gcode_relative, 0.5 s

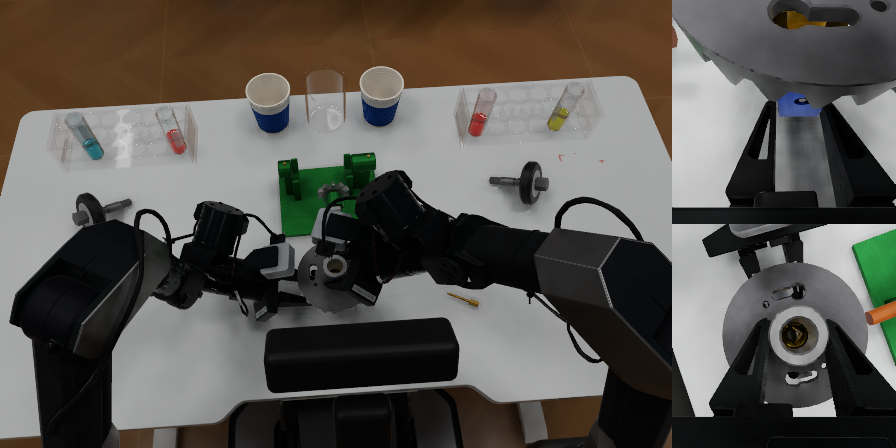R 275 5 111, 21 62 -76, 94 -33 0, 36. L 278 47 25, -4 -86 -50, -100 5 0, 28. Camera -31 16 819, 47 -2 -88, -7 -100 -1

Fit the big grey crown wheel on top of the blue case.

T1 G91 G1 X0.4 Y-1.3 Z-5.1 A0.3 B0.4 C0.6 S0.0
T2 G91 G1 X0.0 Y0.0 Z0.0 A0.0 B0.0 C0.0 S0.0
